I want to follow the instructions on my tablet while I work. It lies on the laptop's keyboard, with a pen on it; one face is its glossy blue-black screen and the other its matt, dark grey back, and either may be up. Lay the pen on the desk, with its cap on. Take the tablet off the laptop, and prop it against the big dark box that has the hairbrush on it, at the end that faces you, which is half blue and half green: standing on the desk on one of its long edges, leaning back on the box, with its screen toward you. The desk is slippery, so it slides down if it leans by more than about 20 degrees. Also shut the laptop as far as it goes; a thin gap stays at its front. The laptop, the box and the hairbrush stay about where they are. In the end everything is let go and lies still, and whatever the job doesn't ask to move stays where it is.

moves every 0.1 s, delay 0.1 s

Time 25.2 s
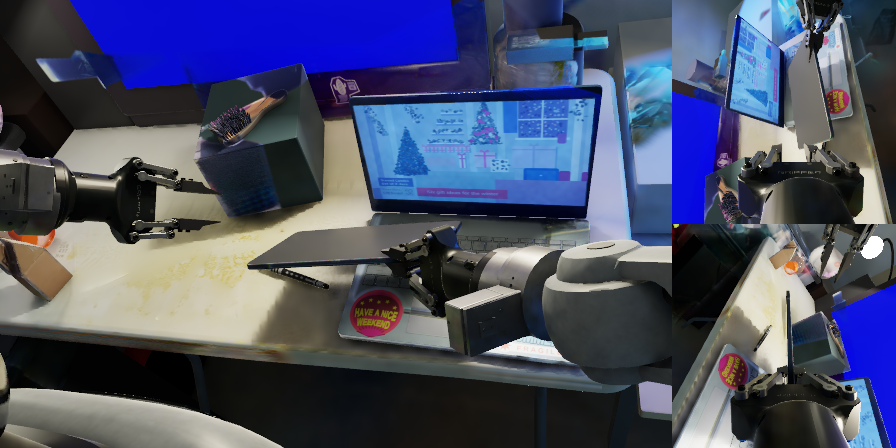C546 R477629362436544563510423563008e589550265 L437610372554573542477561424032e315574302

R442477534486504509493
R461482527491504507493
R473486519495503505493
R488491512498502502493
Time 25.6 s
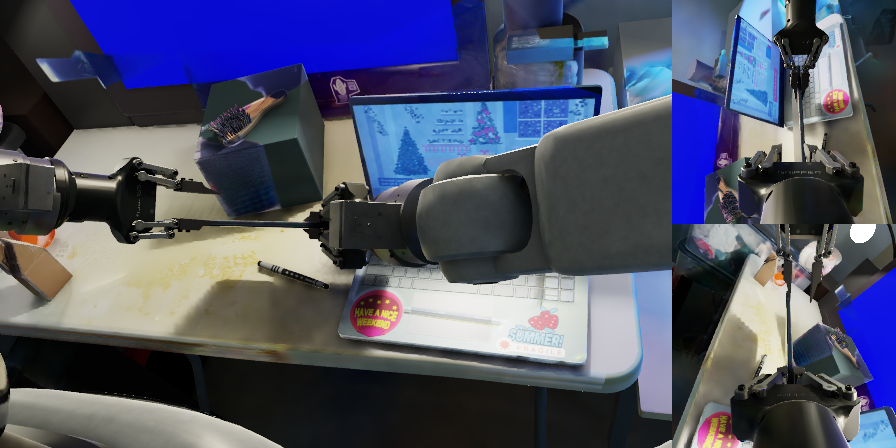C546 R457623373434549557522440577008e580544291 L437610372554573542477561424032e315574302

R496493507
R500495504
R500495504
R500495504
R500495504
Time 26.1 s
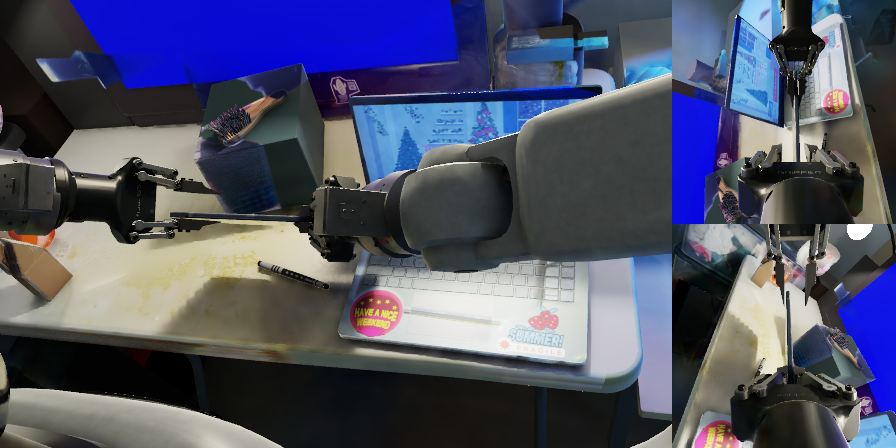C546 R456623374434549557523441577008e578543293 L437610372554573542477561424032e315574302

R499495503
R499497502
R500498501
hold
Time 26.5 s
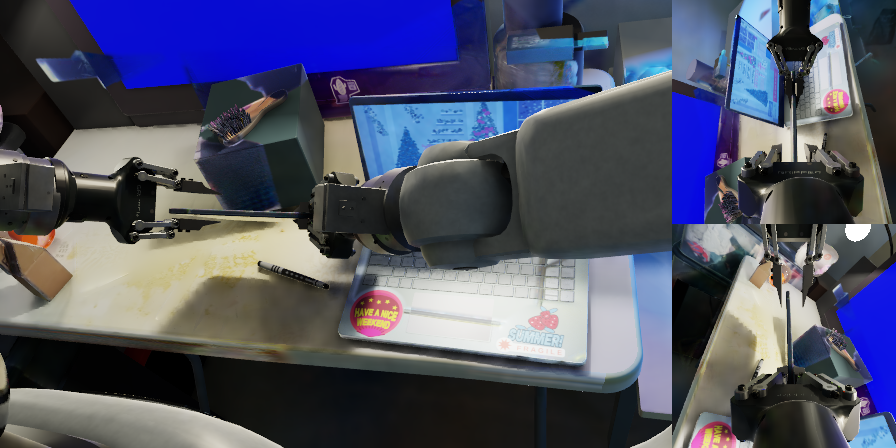C546 R455622375434549557523441577008e578543293 L437610372554573542477561424032e315574302

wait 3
L504506503
L507512506
L511520508
L514523511
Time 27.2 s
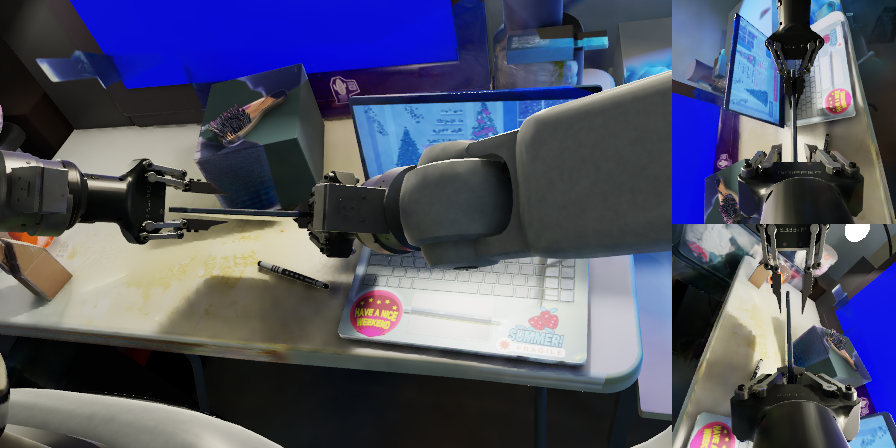C546 R456622375434548558523440577008e578543293 L439613374554573543477562425032e316571305

L513522509
L510518507
L505510504
L501504502
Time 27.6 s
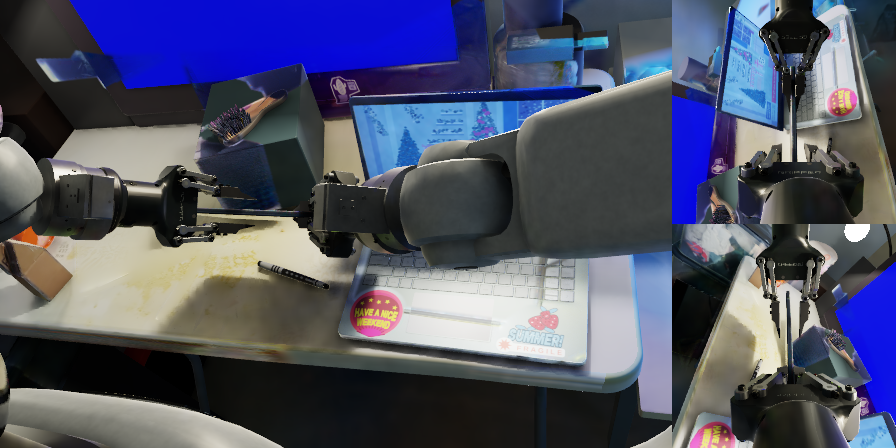C546 R456622375434548558523440577008e578543293 L444620377554573543477561424032e318566311

hold
hold
hold
L500501500500500500468
L500501500500500500468
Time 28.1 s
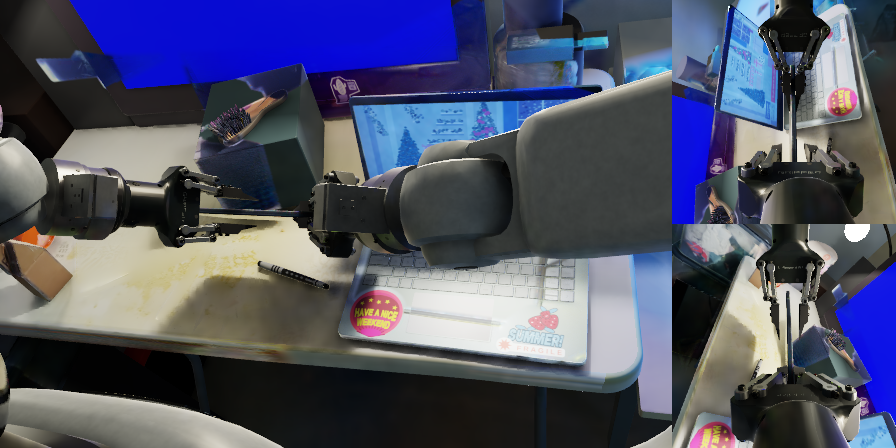C546 R456622375434548558523440577008e578543293 L444620377553573543477561424027e319566311

L500501500500500500478
L500500500500500500494
L500500500500500500493
L500500500500500500493
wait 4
R499500500500500500525
R499500500500500500525
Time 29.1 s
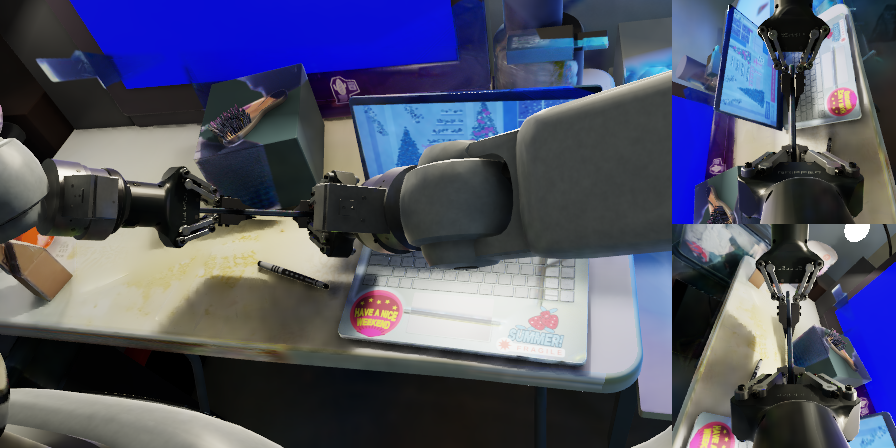C546 R456621375434548558524440577009e578543293 L444621377553573542477561424007e319566311

R500501500500500500520
R501505498499500499506 L500497501
R501504498 L500498501
R500503499 L501498502
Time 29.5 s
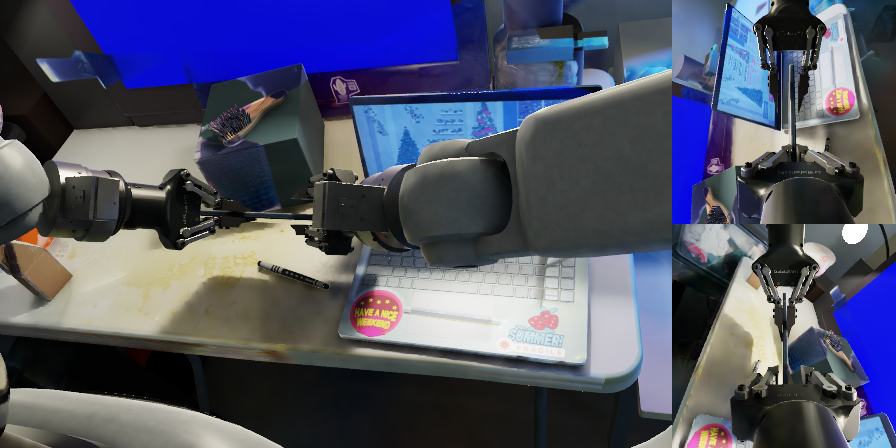C546 R455621376434548558524440576031e578543293 L444621377553574542477560424007e319566311

R500502499 L501498502
R507497494 L500498501
R513492489
R525481481
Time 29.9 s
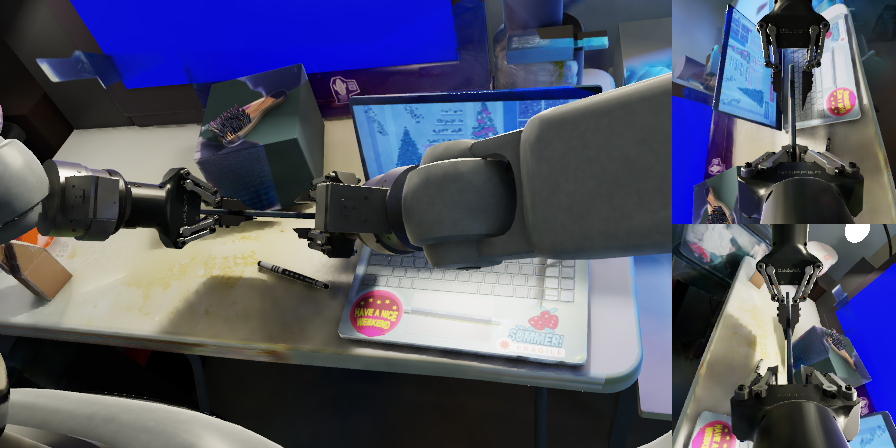C546 R457621374434548558523440577031e580543290 L444621377553573542477561424007e319565311

R535475474
R548472490494506502500 L498500506495499501493
R555474508487512504500 L496500511491497501493
R560474526486515504500 L491499524484494501493
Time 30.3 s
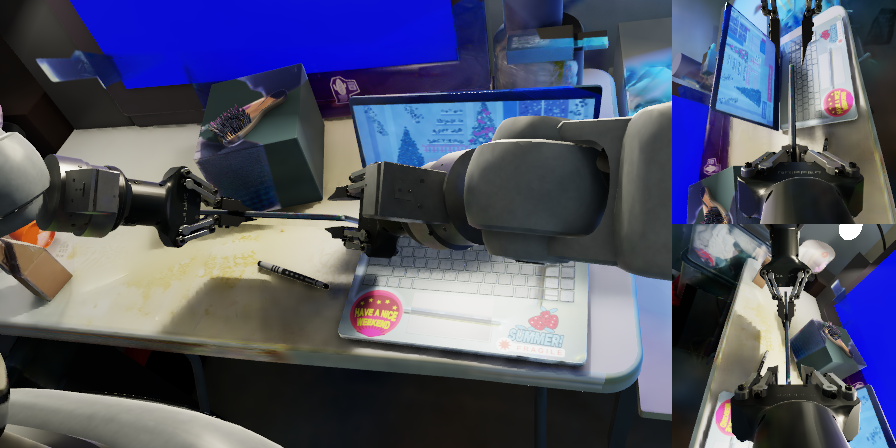C546 R472613366436552556527447581031e587544269 L444621377553576539477557421007e320564313

R561476531485516504500e506508474 L487499530479493502493
R561478536484517504500e502502488 L486498537477492502493
R558478539484517505500 L486499538476491501493
R553484547485516504500 L485501538475491502493e532464533
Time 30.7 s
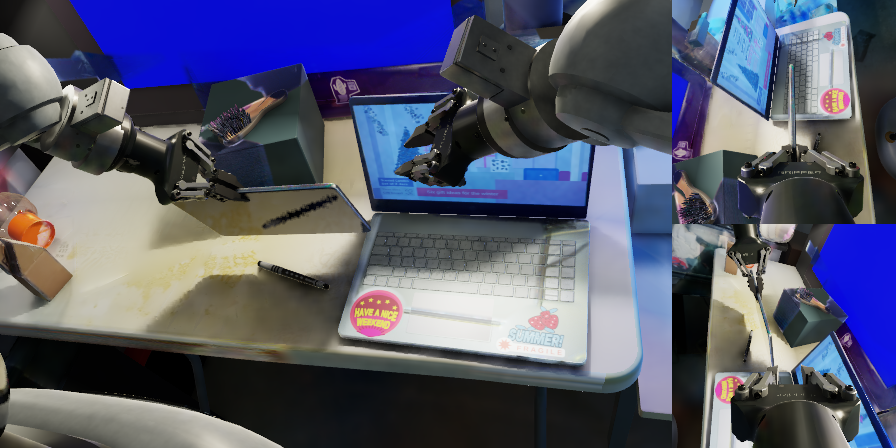C546 R496607376444562555548471583031e589545260 L440622387548586518482530406007e328554324

R548489553486516504500 L484501540475490502493e538463535
R538498560488515503500 L482504548475490503493
R531504563489514503500e476475549 L482508554475489502493
R522508560490512503500e473477551 L485520557486491502493
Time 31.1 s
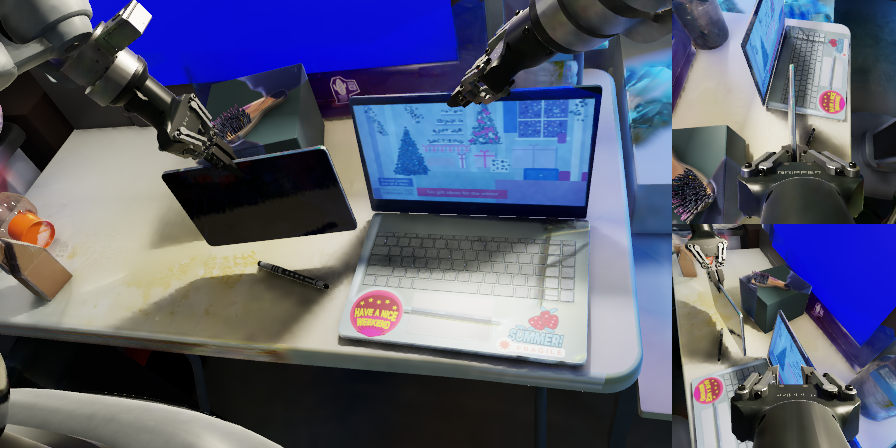C546 R513605395451570552566490575031e584539271 L436624401543590491491494401007e343542338

R521509558492511502500 L489526559496494501493e540505532
R515508543494508501500 L494524540500497500493e528504521
R511505530496505501500 L497517526501498500493
R505501515e488492512 L498508512
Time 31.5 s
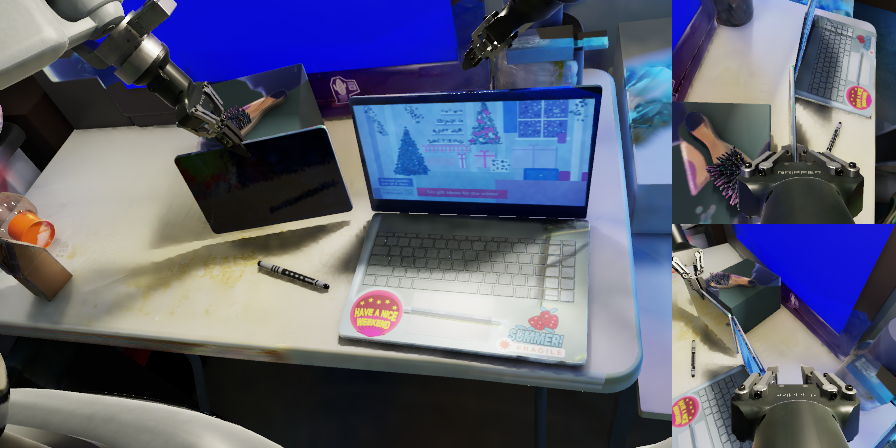C546 R520609414455574550575500566031e576533288 L433633420543590488498488401007e358543350

R503500506e493491504 L501503502
R502499501 L501500498
R501498501 L502500498
R500498501 L502500498
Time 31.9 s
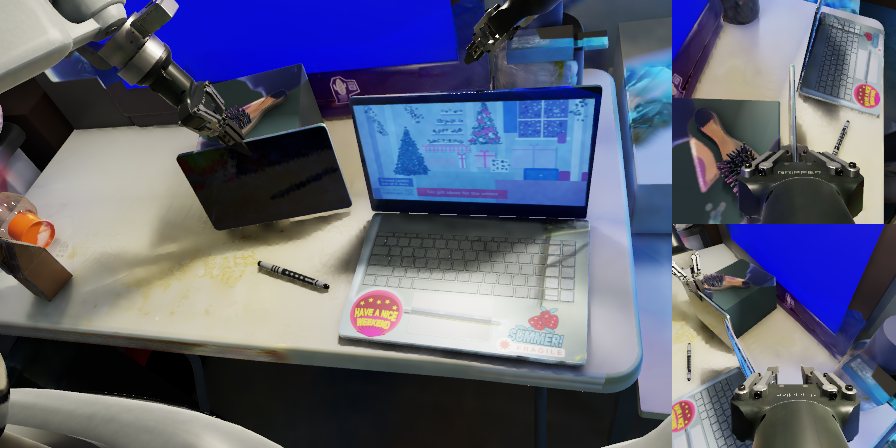C546 R521609416455574550576501565031e574531291 L432635422543590489498489401007e359544351

R500498501 L501500498
hold
hold
hold
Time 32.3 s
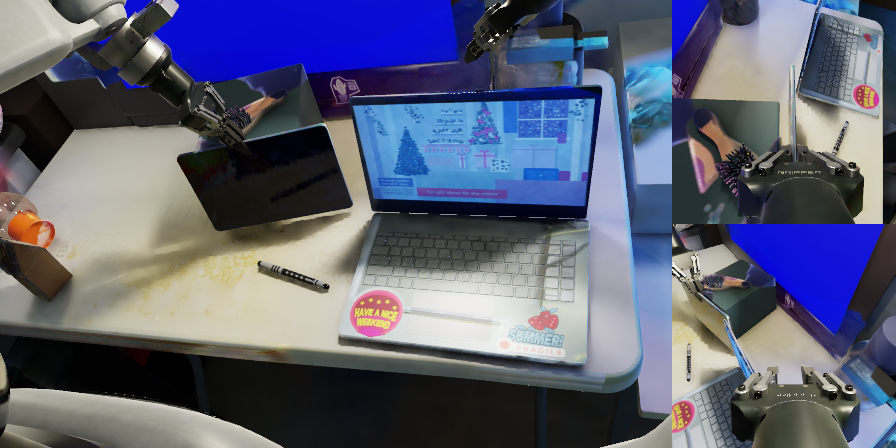C546 R521609416455574550576501565031e574531291 L432635422543590488498488401007e359544351

hold
L500502500
L500504501
L500504501499499500493
L500503501
L500504501
L500503501e504495501
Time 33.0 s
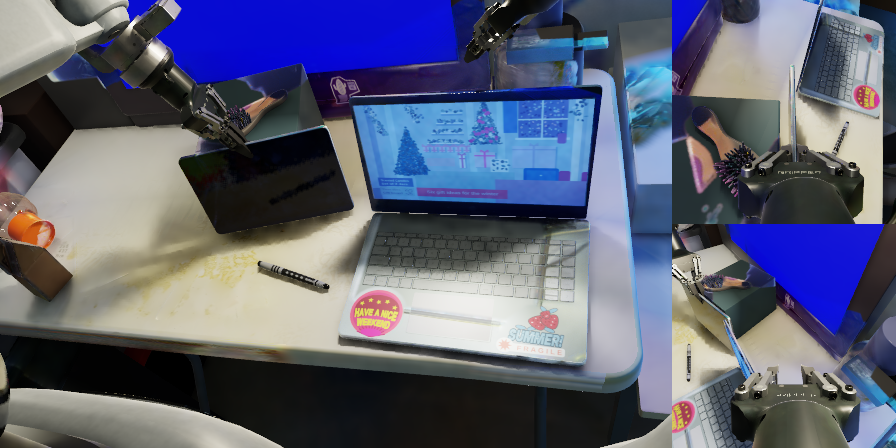C546 R521609416455574550576501565031e574531291 L432636422543589488499487401007e360545352

L500503501e505495501
L499501502
L500502502
L501503501
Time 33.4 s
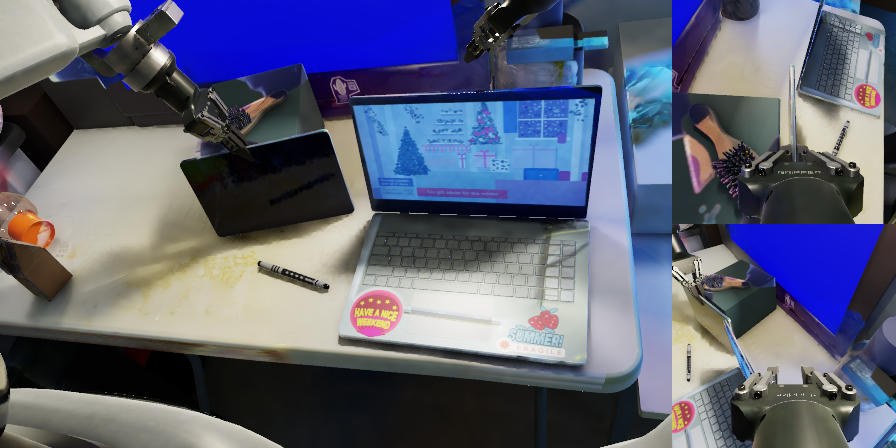C546 R521609416455574550576501565031e574531291 L432638422543589487499486401007e361544352

L500504501
L500505500
L500506500
L500500500
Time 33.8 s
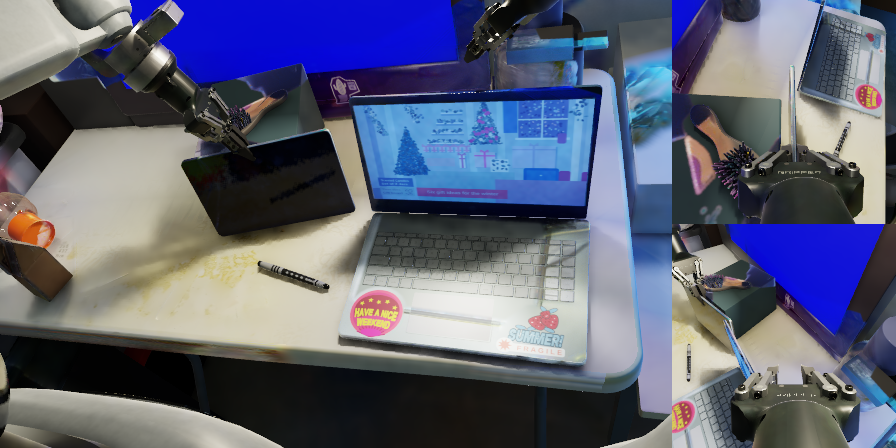C546 R521609416455574550576501565031e574531291 L433638422544589488499487401007e361544352

L500500500
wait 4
R500509501 L499500500500500500514
R500518501 L499500500500500500510
R500531497 L498500500500500500508
R499538491e501504502 L497500500
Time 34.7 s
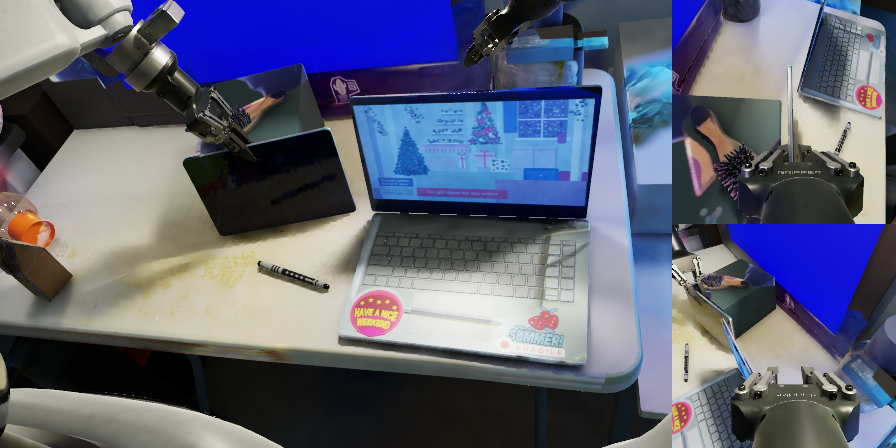C546 R520612417455573551576501565031e574532291 L433638422544589488499487401016e361544352

R497528479e504498492 L497497501
R495514470 L498494502
R490504463 L498493505
R489505459 L499494507
